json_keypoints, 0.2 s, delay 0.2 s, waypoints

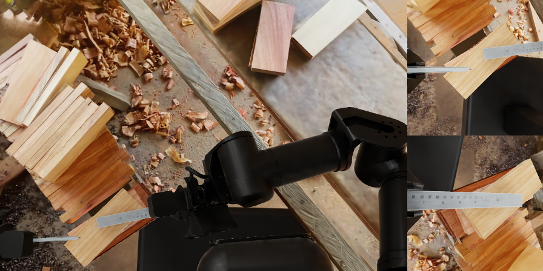R 205 118 -68, -5 49 -87, 100 9 0, 24. L 165 440 11, -3 -34 -94, -100 9 0, 8. Camera 169 54 991, 19 -2 -98, -11 -99 0
{"right": {"points": [210.6, 58.5, 35.9, 182.8, 115.6, -68.3, 227.1, 119.5, -68.5]}, "left": {"points": [167.9, 481.2, 123.8, 151.0, 441.6, 10.9, 178.6, 439.2, 11.0]}}

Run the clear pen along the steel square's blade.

{"right": {"points": [209.7, 59.8, 40.1, 194.2, 118.8, -63.7, 214.1, 120.6, -63.7]}, "left": {"points": [167.9, 480.6, 125.1, 154.6, 440.7, 12.3, 174.5, 439.0, 12.4]}}
